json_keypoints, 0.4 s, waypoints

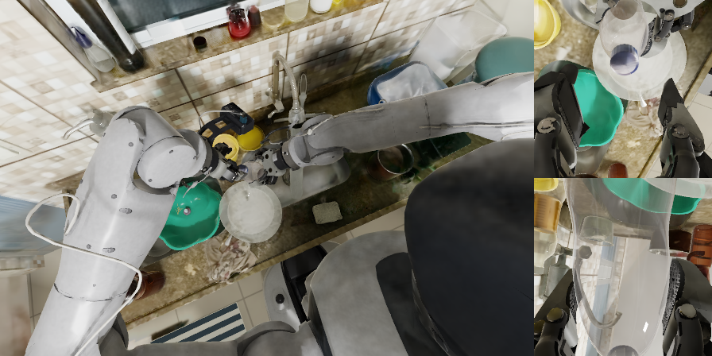R 408 140 189, 20 69 -69, -98 14 -15, 67. L 399 183 313, 10 -37 -92, -91 -40 7, 60. Camera 190 179 818, 28 -11 -95, -38 -92 0
{"right": {"points": [384.2, 56.5, 272.0, 450.8, 133.7, 195.2, 365.8, 145.6, 182.5]}, "left": {"points": [387.3, 227.5, 423.9, 362.2, 167.0, 315.7, 435.4, 198.8, 310.5]}}

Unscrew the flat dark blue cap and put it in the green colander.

{"right": {"points": [384.1, 56.9, 272.1, 430.6, 137.1, 192.5, 385.5, 143.5, 185.9]}, "left": {"points": [388.6, 213.7, 384.0, 368.9, 158.2, 274.5, 428.1, 184.1, 269.9]}}
